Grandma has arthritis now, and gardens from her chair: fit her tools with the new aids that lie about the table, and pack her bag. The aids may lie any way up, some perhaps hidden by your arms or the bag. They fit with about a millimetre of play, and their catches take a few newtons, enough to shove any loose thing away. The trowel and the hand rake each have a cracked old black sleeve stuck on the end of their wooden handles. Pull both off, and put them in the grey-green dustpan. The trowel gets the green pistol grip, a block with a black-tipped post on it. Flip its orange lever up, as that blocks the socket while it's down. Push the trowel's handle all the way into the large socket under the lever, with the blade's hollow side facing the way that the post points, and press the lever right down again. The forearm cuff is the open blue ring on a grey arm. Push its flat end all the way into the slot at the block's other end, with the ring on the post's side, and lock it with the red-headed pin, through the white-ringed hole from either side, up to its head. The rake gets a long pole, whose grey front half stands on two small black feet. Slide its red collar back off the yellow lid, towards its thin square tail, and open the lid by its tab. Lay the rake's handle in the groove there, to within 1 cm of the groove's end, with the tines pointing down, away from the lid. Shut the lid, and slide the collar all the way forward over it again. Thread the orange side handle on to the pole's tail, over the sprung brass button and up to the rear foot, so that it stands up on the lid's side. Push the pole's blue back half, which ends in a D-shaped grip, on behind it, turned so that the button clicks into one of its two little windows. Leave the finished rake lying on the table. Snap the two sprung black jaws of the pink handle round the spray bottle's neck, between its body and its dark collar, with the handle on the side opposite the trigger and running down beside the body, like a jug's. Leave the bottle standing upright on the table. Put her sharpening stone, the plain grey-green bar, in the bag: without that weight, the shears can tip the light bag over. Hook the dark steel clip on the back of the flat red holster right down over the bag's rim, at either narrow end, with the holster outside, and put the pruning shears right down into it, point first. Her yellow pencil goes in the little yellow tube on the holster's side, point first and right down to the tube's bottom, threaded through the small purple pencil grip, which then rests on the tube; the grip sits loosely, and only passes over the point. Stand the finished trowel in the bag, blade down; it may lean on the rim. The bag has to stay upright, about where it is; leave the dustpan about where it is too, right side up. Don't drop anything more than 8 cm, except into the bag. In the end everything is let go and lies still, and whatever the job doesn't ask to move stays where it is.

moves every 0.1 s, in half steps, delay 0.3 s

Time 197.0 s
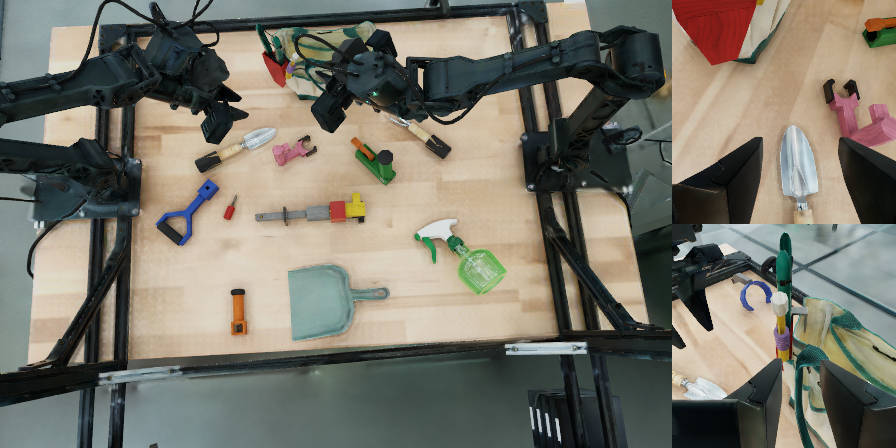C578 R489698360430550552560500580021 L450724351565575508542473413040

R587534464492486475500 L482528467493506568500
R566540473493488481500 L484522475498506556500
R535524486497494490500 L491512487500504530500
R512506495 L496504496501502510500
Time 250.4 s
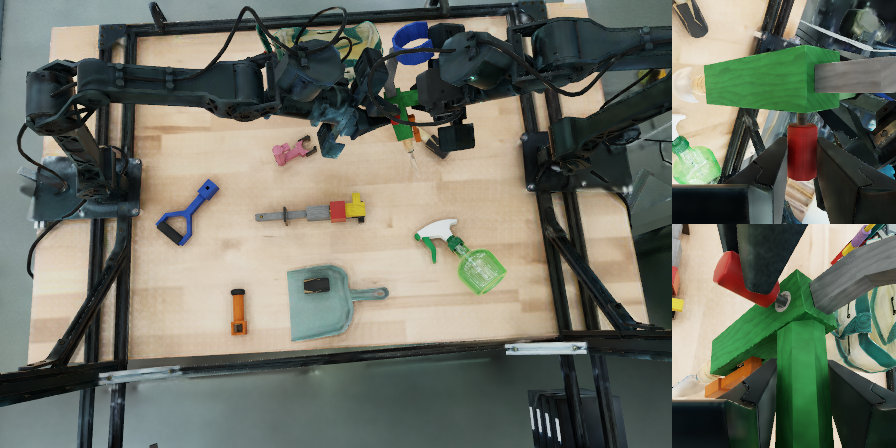C578 R524690340442579520487467593025 L519687335590544508538416538014

L499506508
L500504504
L500502504
L500504504
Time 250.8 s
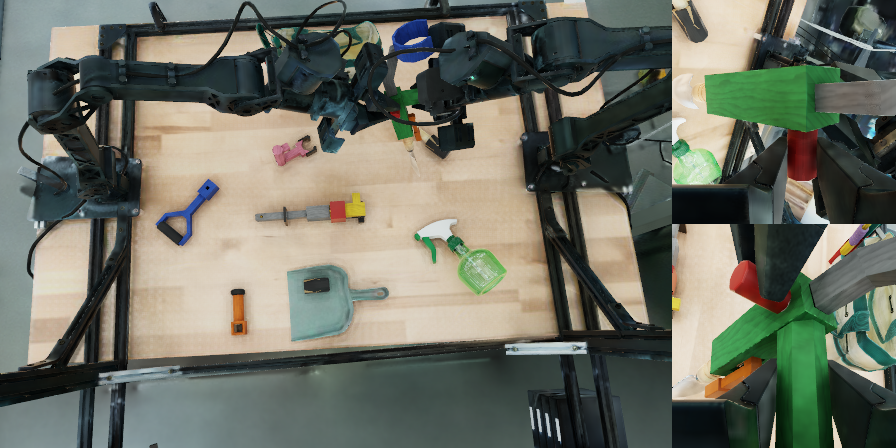C578 R525690341442579521488466593025 L519687336590543507538416538014

L500504504
L500504504
L500502504
hold
L500502504
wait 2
L500502502502500500514
L500502500502502500514
L500502502500500500512
R502504502 L500498496
R502502502
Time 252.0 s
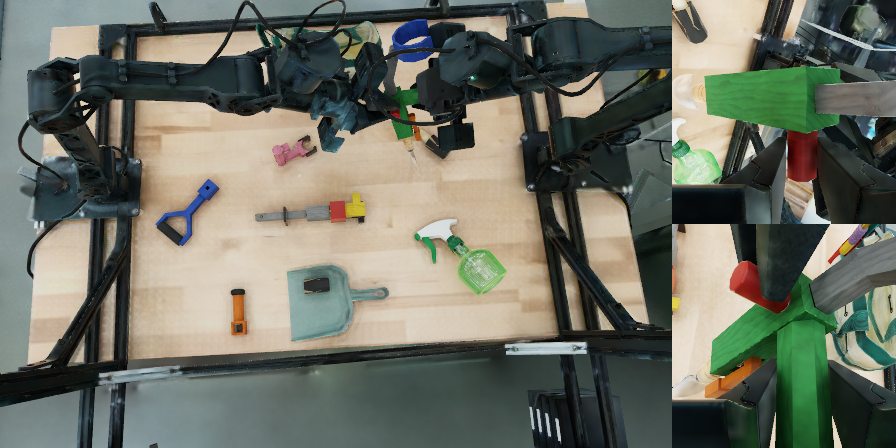C578 R525690341442579521487466593025 L519687337590543507538415538020

hold
hold
L500496498
hold
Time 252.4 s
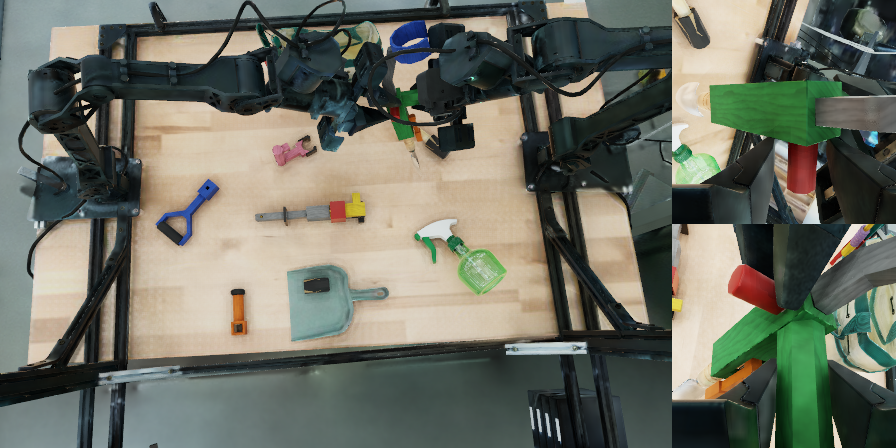C578 R524690341442579520487467593025 L519688337590544508538415538027

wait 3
L486492499
L472484498
L436482495512502503500
L408482493522504506500
R493472518502500506490 L392522490551512514505
R488444531501498510490 L395560488577518522505
R480410555505498518490 L401584489586522524507
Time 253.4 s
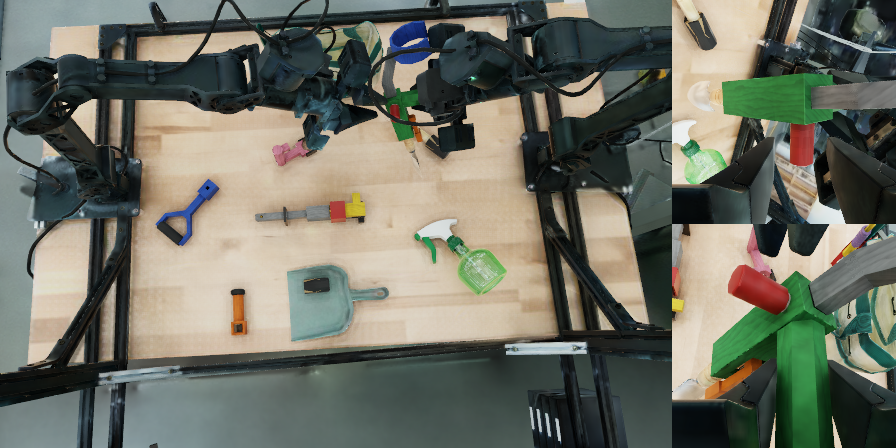C578 R524690340441579520487467593025 L508684336589544510540414531027

R475396564506496523490 L405590487584522526505
R474394578512496527490 L409594489580522526506
R472400586516496527490 L411596490576522528500
R471408592524494528490 L415598490574522527505
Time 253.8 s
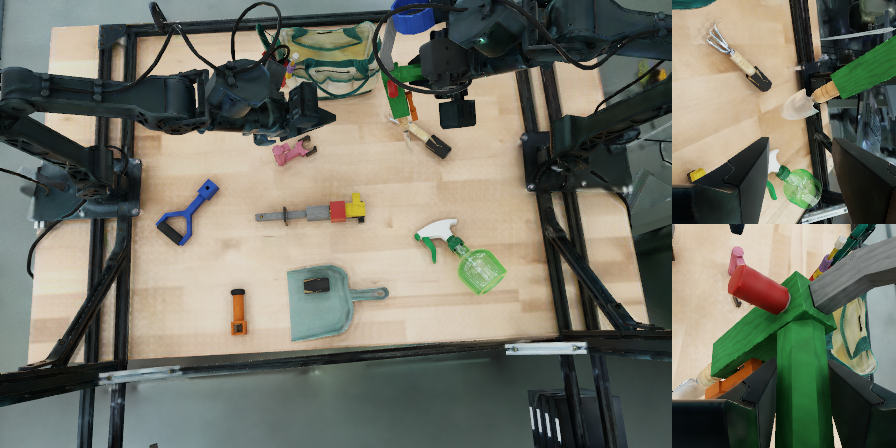C578 R521674350433571521490463592025 L488698333584549522553419477035

R475410598530496530490 L417600490574522527500
R476428607536498531490 L420602490570522529505
R478444611542500529490 L422604492566520529500
R487506571529500516490 L436590491552516524500
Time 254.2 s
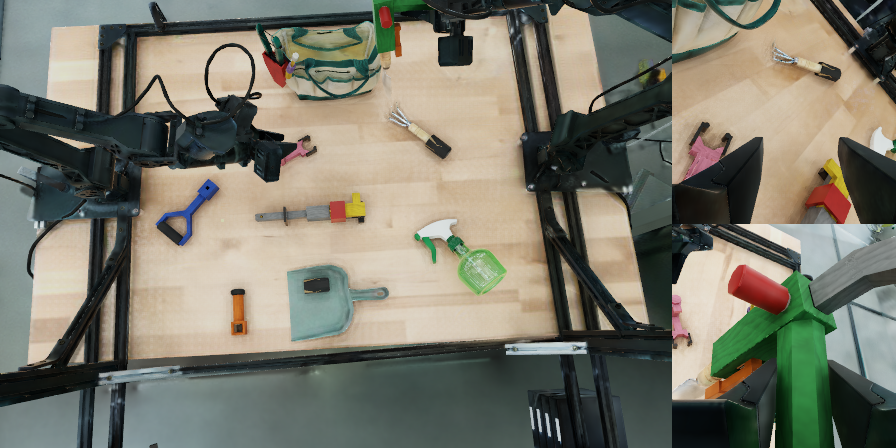C578 R516655368420553528496448585025 L470717330580550534557454432041

R494560530512500505490 L450576494541512519500
R498554504 L476540498521506510500
R500518502 L492512499508504503500
R502494500
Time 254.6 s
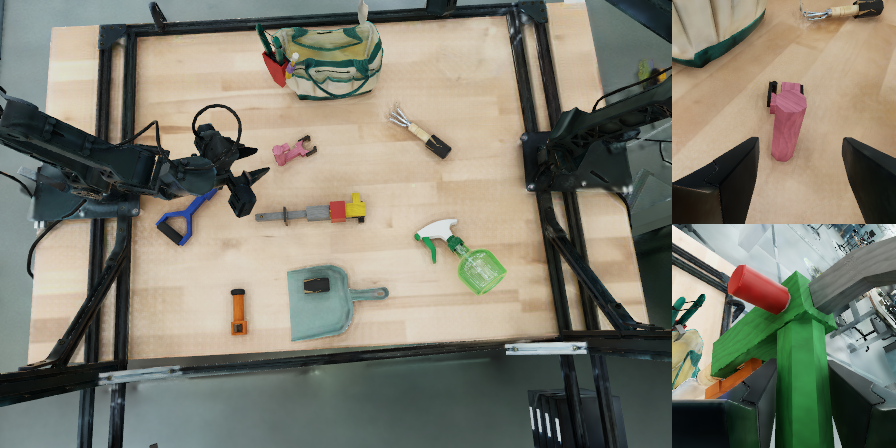C578 R513652382414535536503433574025 L458733328577549542552489416043

hold
hold
hold
hold
